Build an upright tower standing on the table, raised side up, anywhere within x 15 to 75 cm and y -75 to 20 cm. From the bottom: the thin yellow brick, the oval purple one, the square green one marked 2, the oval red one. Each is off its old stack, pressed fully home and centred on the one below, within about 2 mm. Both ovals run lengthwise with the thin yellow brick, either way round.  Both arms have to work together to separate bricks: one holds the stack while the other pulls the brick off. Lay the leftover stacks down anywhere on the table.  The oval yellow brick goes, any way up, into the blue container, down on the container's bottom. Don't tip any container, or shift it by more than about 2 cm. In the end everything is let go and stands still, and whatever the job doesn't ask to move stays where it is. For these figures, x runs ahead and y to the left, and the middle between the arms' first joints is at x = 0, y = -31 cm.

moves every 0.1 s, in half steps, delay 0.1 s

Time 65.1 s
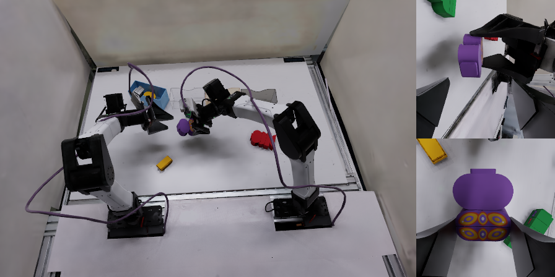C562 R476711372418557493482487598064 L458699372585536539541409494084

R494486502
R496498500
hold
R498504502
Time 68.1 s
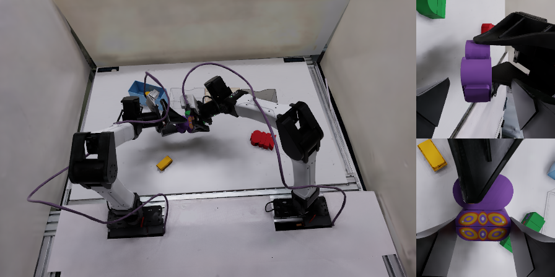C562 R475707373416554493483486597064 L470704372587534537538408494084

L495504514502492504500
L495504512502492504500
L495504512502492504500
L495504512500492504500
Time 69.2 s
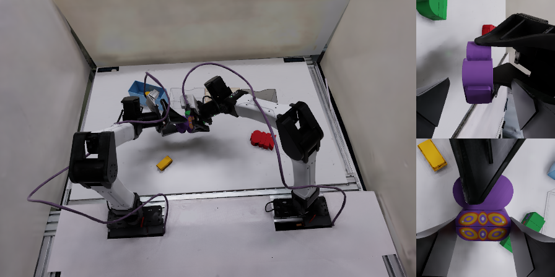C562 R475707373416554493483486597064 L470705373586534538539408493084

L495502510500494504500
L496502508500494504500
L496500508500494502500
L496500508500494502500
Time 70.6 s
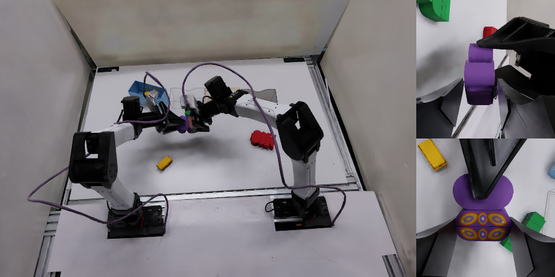C562 R475707373416554493483486597064 L470705373585535539539408495043

L498500504502498502475
L498500504502498502485
L498500504502498502485
L498500504502498502485
L498500504
L498500504
R504502502 L492498504
R508504504 L488496501
R520508505 L478492499
R530512508 L472488494
R543520512 L459482490
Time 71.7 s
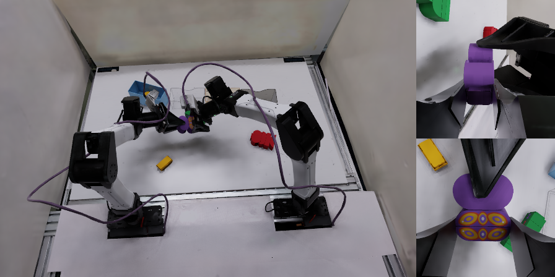C562 R475707372416554492482486597064 L470705373585535539540408495031

R557524519 L447476489504500504490
R578544530499508488490 L440480491507504512490
R602568544495516474490 L436486494511506521490
R578560532495512478490 L460486492509510519490
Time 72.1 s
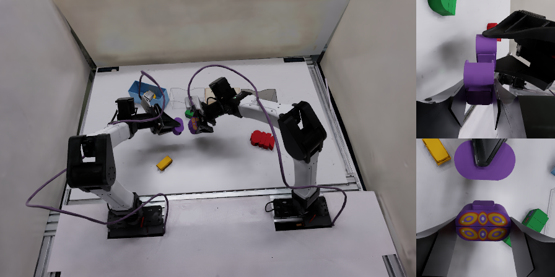C562 R481709374416553492482486597064 L464705371584538539543410495031

R565562516494508472490 L477492481511518523490
R568568510490506467490 L477498475510520529490
R563564512490506467490 L479494479511516525490
R573560522488510463490 L475494475512518531490
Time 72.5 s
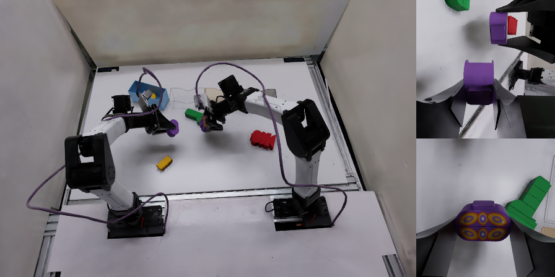C562 R491714377421561495486490599064 L460707370581547535554417488031

R576556532488512459490 L474496467512520535490
R572554530486514457490 L472496462516524541490
R569552524483514453490 L474496459518526543490
R553564511484510459490 L479498451518528545490
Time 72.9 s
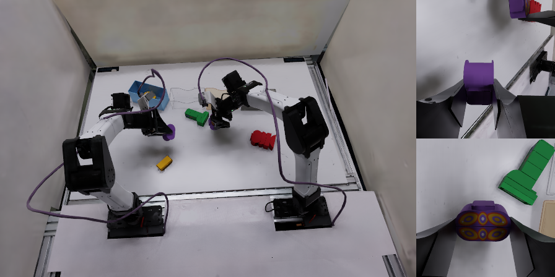C562 R499717382431572498492495600064 L456709366574559532566428478031

R540572502486506467490 L481500449516528545490
R532584494487504475490 L483500447515528547490
R524588495489502483490 L481502447513528547490
R518582495491500487490 L481506447511526547490
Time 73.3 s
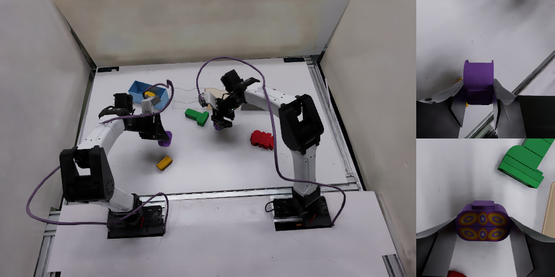C562 R503721384439580498495499600064 L453710359563572529577448463031

R514580495493500490490 L481510443509524547490
R512570499494500492490 L481516441507524546490
R510560501496500492490 L481518441507522546490
R510552501496500494490 L481516447507522546490
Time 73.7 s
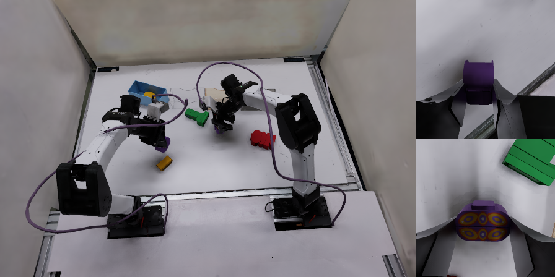C562 R504727383441581496495501600064 L452711353548583529581471448031

R510548501496500494490 L481516453507522548490
R512548497494500494490 L482514461507520548490
R512546497494500492490 L480514465507518548490
R512546497494500492490 L480524471498514542490
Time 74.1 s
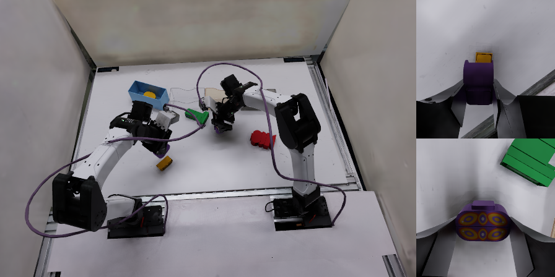C562 R504727383441581497495500600064 L451712348532590530577494436031

R512546495494500492490 L477532475492510536490
R512546495494500492490 L477538479485504525490
R512546495494500494490 L481540479481500517490
R510544495494500494490 L487536477479498511490
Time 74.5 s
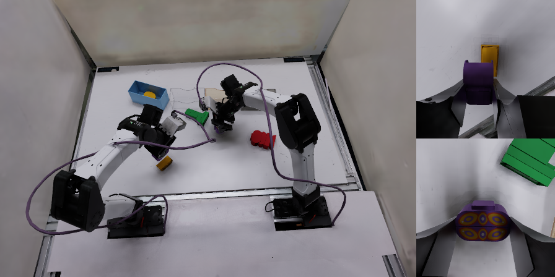C562 R504727383441581497496500600064 L449716346519594529573506432031

R510544495494500494490 L491526479482498507490
R510542497494500494490 L495524480484500505490
R510542497494498494490 L495524478482500505490
R510542495494500494490 L495522478484500503490
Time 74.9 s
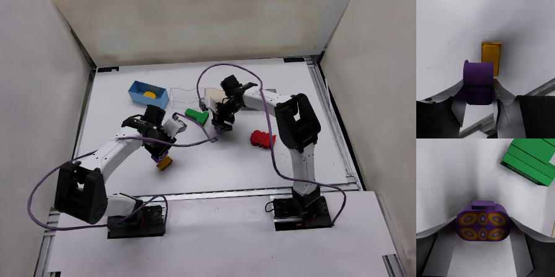C562 R504728383441581498496500600064 L448719346515596524573506432031

R510542495494500494490 L497522478484500503490
R510542495494498494490 L497518478486500503490
R510542495492500492490 L497516480486500503490
R510542495492500492490 L497514480488500501490
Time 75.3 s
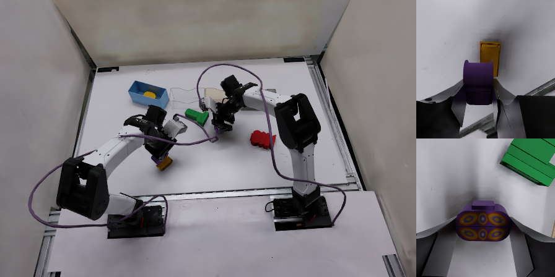C562 R504728383441581498496500600064 L448721345514597521573504432031

R510540495492500494490 L497510480488500501490
R510540495492500494490 L499508482490500501490
R510540495494500494490 L499508482490500501490
R510540495494498494490 L499508482490500501490
R510540495494498494490 L499508482490500499490
R510540495492500492490 L499508482490498499490
R510540495492500494490 L499506482490498499490
R510540495494500494490 L499506484492500500490
R510540495494500494490 L499506484492500500490
R510540495492498494490 L499506484492498500490
R510540495492500494490 L499506484492498500490
R510540495494500494490 L499506484492500500490
R510540495494500494490 L499506484492500500490
R510540495492498492490 L499506484492500500490
R510540495492500492490 L499506484492498500490
R510540495492500494490 L499506484492498500490
R510540495494500494490 L499506484492498500490
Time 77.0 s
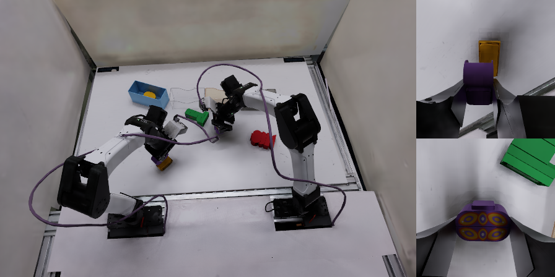C562 R504728383441581498496500600064 L448722345513597519573504431031

R510540495494498494490 L501506486492500500490
R510540495492498494490 L501504486494500500490
R510540495494500494490 L501504488494498500490
R510540495494500494490 L501504488494498500490
R510540495494500494490 L501504488494498500490
R510540495494500494490 L501504488494500500490
R510540495492500494522 L503504490
R510538495494500494522 L504504492496500498490
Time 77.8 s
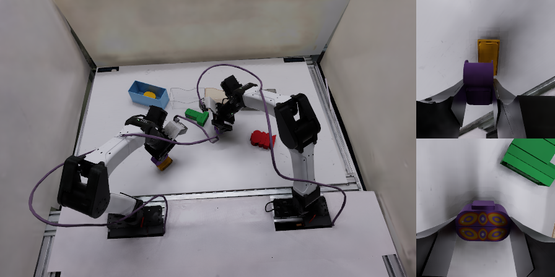C562 R504729383441581497496500600064 L447722344513597519573503431031

R510528497494498494520 L506506494
R508516498 L508506496500500498490
R514502503 L512506499
R520492501 L514506501502502498490
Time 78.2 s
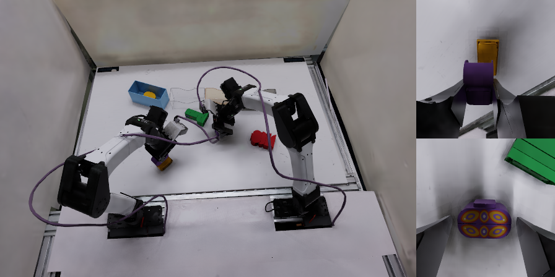C562 R504731383442582496495502600085 L448722344513597518572503431031

R536468504498502496500 L514502507506502496490
R546444509 L513504511506500496490
R533418524504512500500 L511504511506498496490
R512394541512520503500 L511502511506498496490
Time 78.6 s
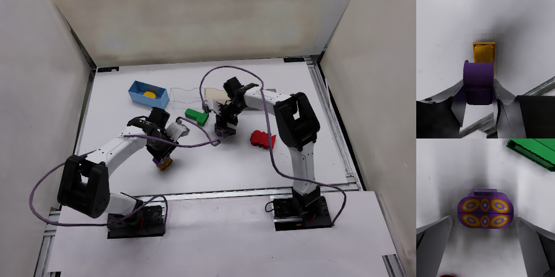C562 R509731383444583494497505600085 L449723344514597519571504429031

R496402538514518505500 L509500511506498496490
R472416539510520505462 L506500506
R456432538506522504462 L504500506
R444440541504524504473 L504500504
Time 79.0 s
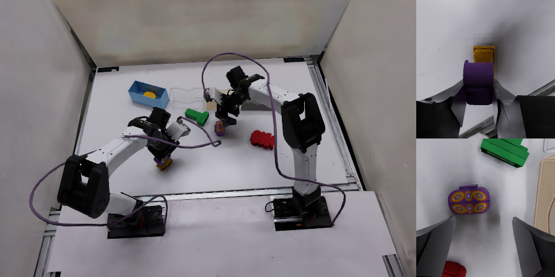C562 R508719390442581505505498600061 L450723345515597520570504429031

R428456540502524504500 L504500504
R422480534496526504500 L504498504
R422490532494526502500 L504498504
R420492534496528504500 L504498504
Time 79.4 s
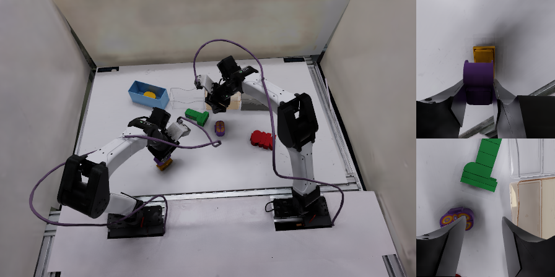C562 R497711397439578514514494599047 L450723345515597520570504429031

R416488537500528508500 L504498504
R420490534500526508500 L504498504
R420500532501528512500 L504498504
R422506532503530516500 L504498504
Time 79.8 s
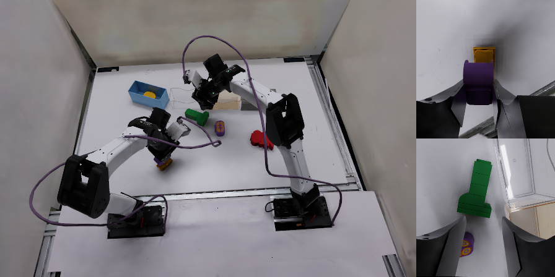C562 R486711401439577519524495597047 L450723345515597521570505429031

R428510528503530516500 L502498502
R447502525505524514500
R461508524503520512500
R471510520503516510500
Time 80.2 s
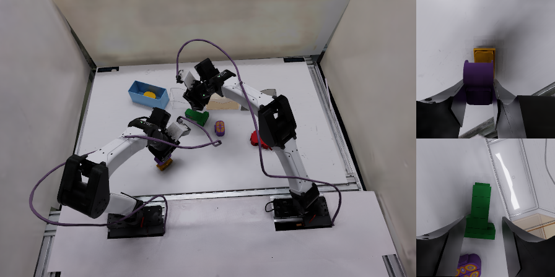C562 R477714403438574525535497594047 L450723345515597521571505430031

R475520517503514510500
R477530511502512506500
R480536505500510504500
R482530505500508502500
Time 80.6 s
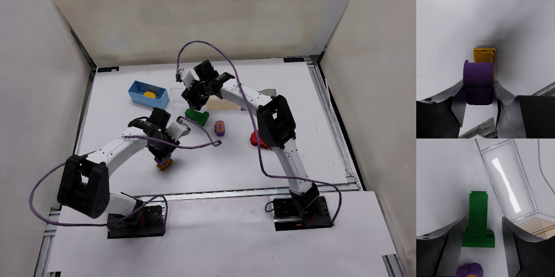C562 R476715404437572529540498592047 L450723345515597521571505430031

R484526505
R490530503498504500500
R492532504
R492528502
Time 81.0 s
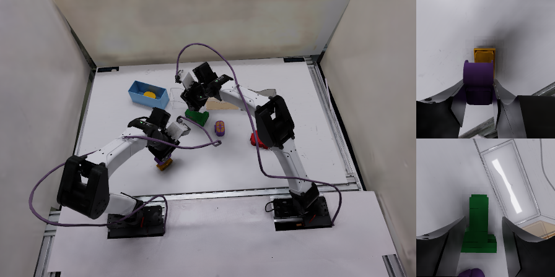C562 R474717405437572530541498591047 L450723345515596522571505430032

R492522502
R492516502
R492512502
R492514502
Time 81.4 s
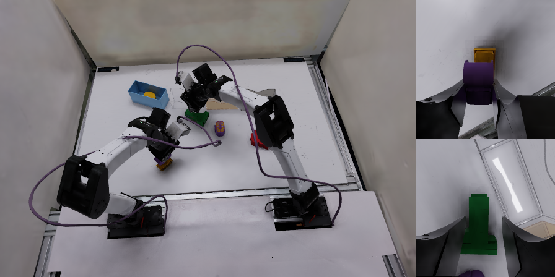C562 R474719405437572530541499591047 L450723345515596522571505430032

R494514502
R494512500
R494512500
R494512500
R494512500
R494512500
R494512500
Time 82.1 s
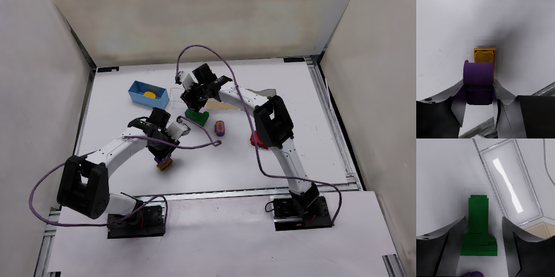C562 R474719405437572530542499591047 L450723345515596522571505430032

R496510500
R498506500
hold
hold
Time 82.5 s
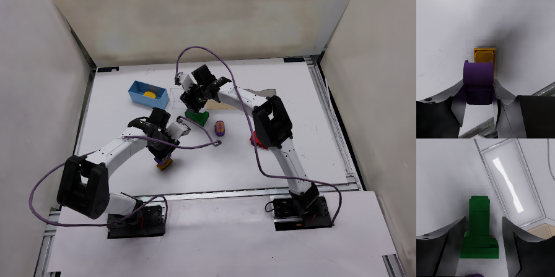C562 R474720405437572530542499591047 L450723345515596522571505430032

hold
L500504498496500502490
L500508498
L498514496494500504490
L498518496492500504490
L498522494490500505490
L498522494488500505490
L498520494490500503490
L496520494490500503490
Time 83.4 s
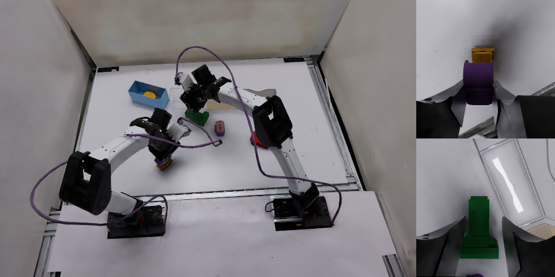C562 R474720405437572530542499591047 L450725344514597518571503430032

L496518494490500503490
L496520494490500503490
L496520494490500503490
L496520494490500503490
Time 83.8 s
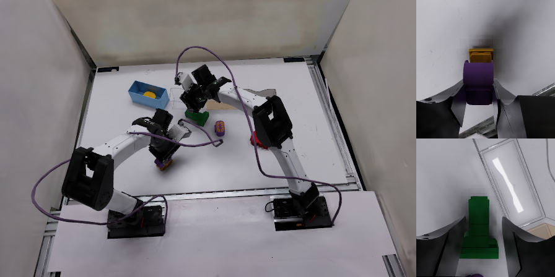C562 R474720405437572530542499591047 L450728344512598515571502430032

L497518490490500503490
L495520486488500505490
L493522482486500505490
L489524475484500507490
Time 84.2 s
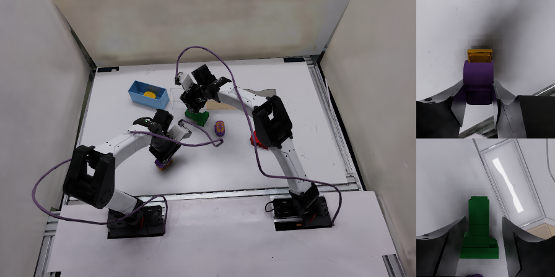C562 R474720405437572530542499591047 L450728343512598514571501430032

L488526471482500507490
L486524467482500507490
L486528463479500509490
L484530459477500509490
L482532457477500509490
L481534453475500511490
L479536449471500510490
L477540443469500512490
L475542439467500512490
L500500500500500500490
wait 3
R496502496 L498502498498500500523
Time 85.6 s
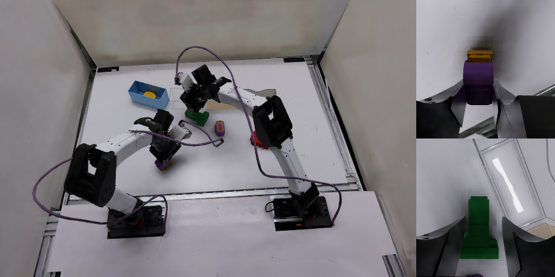C562 R474720405437572530542499591047 L450729343512599513571501430032

R494504492500498498500 L498502498498500500523
R491506487 L500502498498500500520
R491508485498498496500
R493508488 L498494498
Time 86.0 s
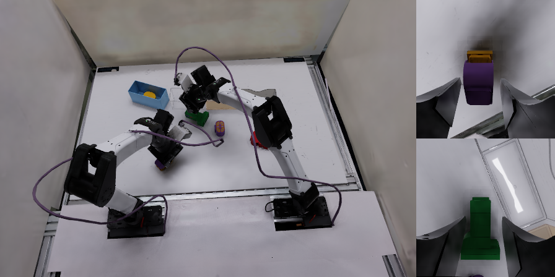C562 R473721404438572530542498591047 L450729343512599513571501430053

R498506492 L498484498
L500458498
R502496498 L500434498
R502496498 L502414502496494494500
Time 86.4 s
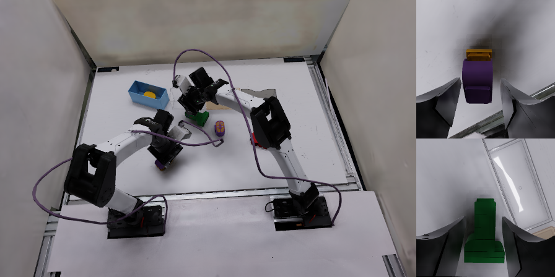C562 R472722403438573529541498591047 L450728343511599512571500430053

R502496498 L504408506495488488500
R502496498 L504424500487480477519
R502496498 L504440494480472469519
R502496498 L508450496476466463514
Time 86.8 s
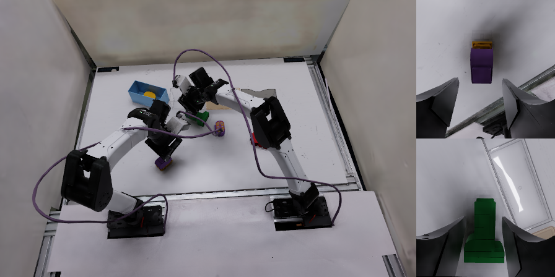C562 R472722403438573530541498591047 L450717345516598513574497433065

R502496498 L518452501474464459500
R502496498 L526452509474464457500
R502496498 L529456512474464455500
R502496498 L533460516474464455500
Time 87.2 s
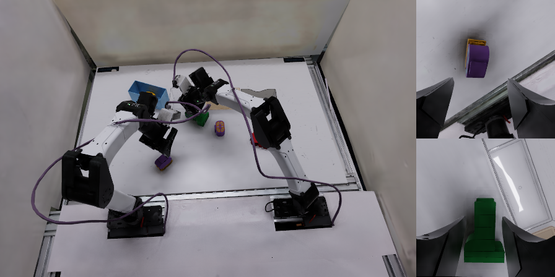C562 R472722403438573529541498591047 L451712347530595509583479448072

R502496498 L535458518475464453500
R500494500 L537456524475464453500
R500494502 L537454528477464453500
R500492502 L538452530477464451500
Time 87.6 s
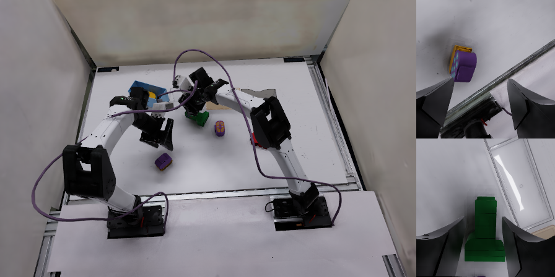C562 R472723403439574529541499591047 L454709350545589507585459467072

R498492502 L538452532477464451500
R498492502 L538450538479462451500
R498492504 L538450544481462451500
R498492504 L537448548483462451500
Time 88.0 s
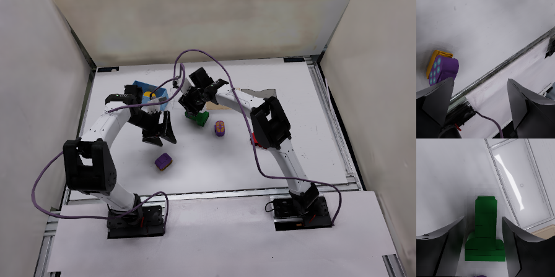C562 R472723402439574529541499591047 L458705352559580507580442488072

R498492504 L533448548487464453500
R498492504 L528456542488472459500
R498492504 L522460535490476463500
R498492504 L518468529490480467500
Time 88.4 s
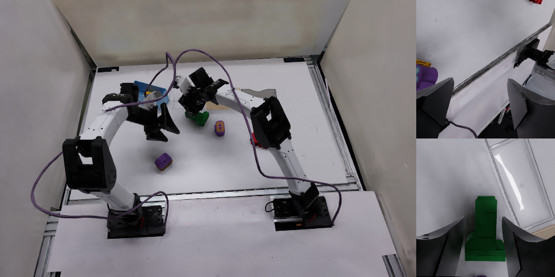C562 R472723402439574529541499591047 L462700358570570513570429504072

R498492504 L517472525490480469500
R498492504 L515476521490482471500
R498494502 L509482515489486475500
R500496502 L509478517491486475500
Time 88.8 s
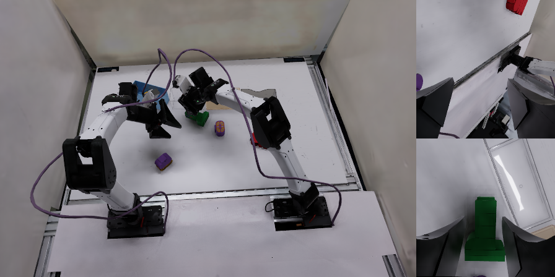C562 R472722403439573529541498591047 L464698361575564517562423513072

L507476516493486476500
L505480512495490478500
L504480508497494482500
L502480506501496486500
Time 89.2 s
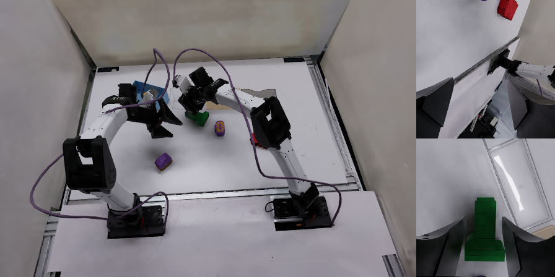C562 R472722403439573529541498591047 L465697362578560519556420520072

L500482504501498488500
L500484502501500490500
L500482502503500490500
L500482502503500490500
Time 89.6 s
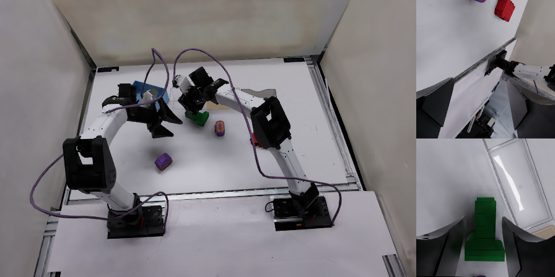C562 R472722403439573529541498591047 L466697363578559520555419522072

L498482502503500490500
L498482500503500490500
L498484500503502490500
L498484500503500490500
L498484500503500490500
L498484500502500492500
L498482502502500492500
L498482502502500492500
L498482502502502492500
L498482502502502492500
L498482502502502492500
L498482502502502492500
L498482502502502492500
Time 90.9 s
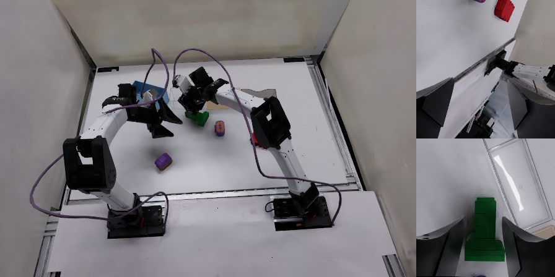C562 R472722403439573529541498591047 L466697363579558520555419522072

L498484502502502492500
L500486502502502494500
L502488502
L502490502
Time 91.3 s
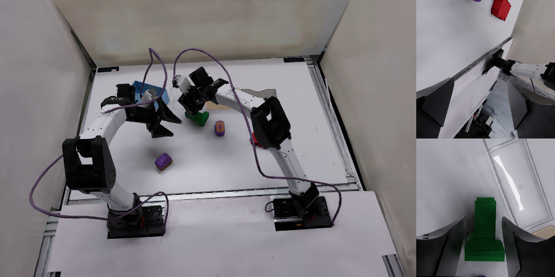C562 R472722403439573529541498591047 L465696363580556520552418522072

L502492502
L500492502
R500510498 L500492502
R502520498498500498500 L500492502
R502532496 L500492502
R504542496496500498500 L500492504
R504548496494500496500 L500492504
R504546496494500496500 L500494504
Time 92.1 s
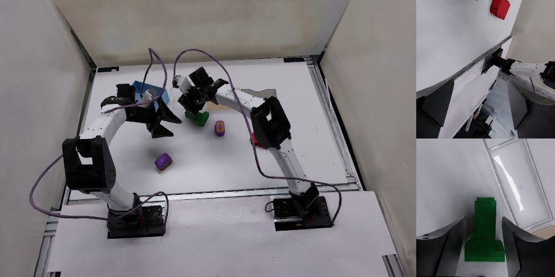C562 R472722403439573529541498591047 L465695363581556520552417522072

R504548496 L500496504
R504546496 L500496504
R504546496 L500496504
R502546496 L500496504
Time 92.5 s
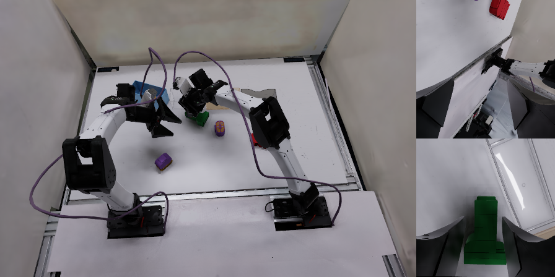C562 R472725403439574528541499591047 L466695363581556520552417521072

R504548494 L500496504
R504548496 L500496504
R504544496 L500496502
R502538496
